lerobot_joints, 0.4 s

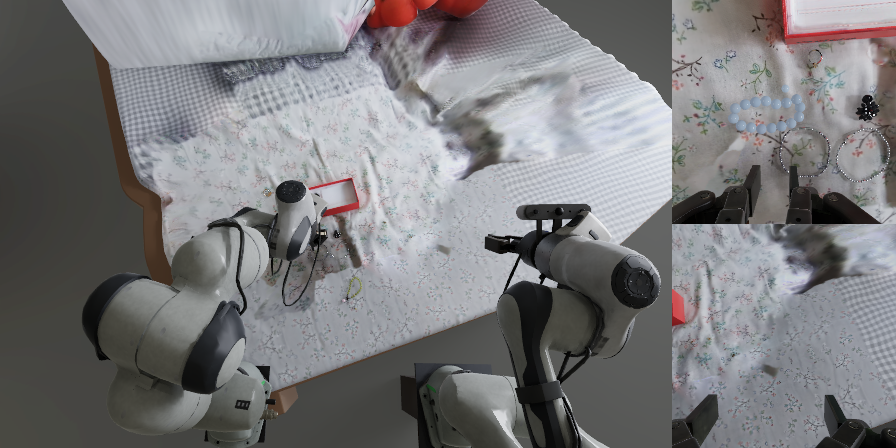R joints -5 -65 -5 -162 -1 125 -10, 346 -352 393, 47 0 -88, 4 -100 2, 88. L joints -4 6 -18 -145 -7 148 -27, 406 124 78, -8 -7 -99, 19 -98 6, 27. Camera 75 49 1190, 35 -1 -94, 2 -100 2
{"right_j1.pos": -5.0, "right_j2.pos": -64.5, "right_j3.pos": -5.3, "right_j4.pos": -162.3, "right_j5.pos": -1.1, "right_j6.pos": 124.7, "right_j7.pos": -10.4, "right_grip.pos": 100, "left_j1.pos": -4.1, "left_j2.pos": 6.4, "left_j3.pos": -18.4, "left_j4.pos": -145.4, "left_j5.pos": -7.0, "left_j6.pos": 148.1, "left_j7.pos": -27.3, "left_grip.pos": 31}

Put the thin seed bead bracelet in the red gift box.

{"right_j1.pos": -5.0, "right_j2.pos": -64.5, "right_j3.pos": -5.3, "right_j4.pos": -162.3, "right_j5.pos": -1.1, "right_j6.pos": 124.7, "right_j7.pos": -10.4, "right_grip.pos": 100, "left_j1.pos": -4.3, "left_j2.pos": 7.3, "left_j3.pos": -18.4, "left_j4.pos": -144.7, "left_j5.pos": -5.9, "left_j6.pos": 148.3, "left_j7.pos": -28.3, "left_grip.pos": 31}
